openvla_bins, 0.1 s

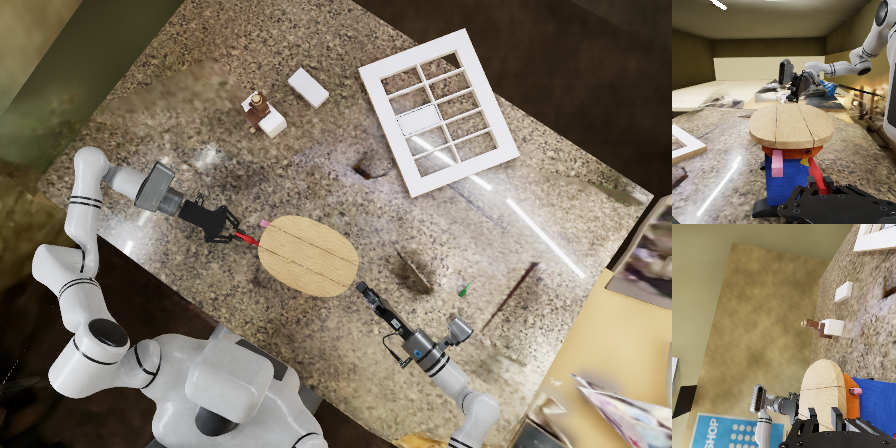R 56 133 974, -70 -70 15, 17 4 98, 20. L -215 25 1039, 87 44 23, -43 90 -10, 14. Camera 1163, 1 -11 -99

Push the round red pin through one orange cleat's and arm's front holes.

128 128 131 126 123 133 86 129 129 128 128 128 128 0
